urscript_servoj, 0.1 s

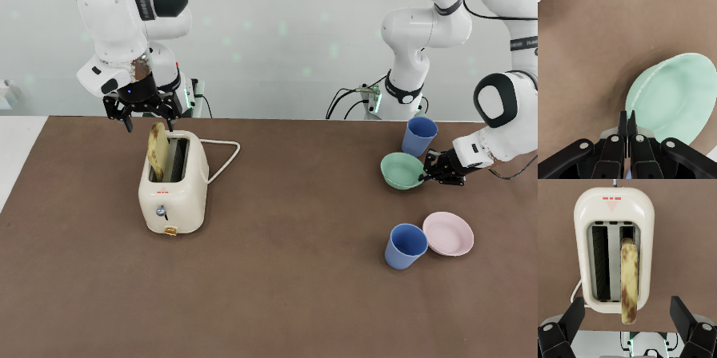R joints 8 -18 2 -125 1 106 10, 443 -308 244, -2 1 -100, 2 -100 -1, 87. L joints -6 -2 8 -138 -26 118 48, 418 366 45, -21 -42 -88, -38 -80 47, 4. Camera 1039 -49 884, -59 0 -81, -1 100 1
servoj([0.1438, -0.3138, 0.0388, -2.1860, 0.0189, 1.8495, 0.1765]) # right
rq_move(0) # right
servoj([-0.0976, -0.0405, 0.1353, -2.4058, -0.4523, 2.0618, 0.8296]) # left
rq_move(244) # left

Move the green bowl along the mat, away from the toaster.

servoj([0.1446, -0.3459, 0.0488, -2.2272, 0.0101, 1.8776, 0.2007]) # right
servoj([-0.0928, -0.0073, 0.1408, -2.3957, -0.4622, 2.0772, 0.8532]) # left
rq_move(255) # left
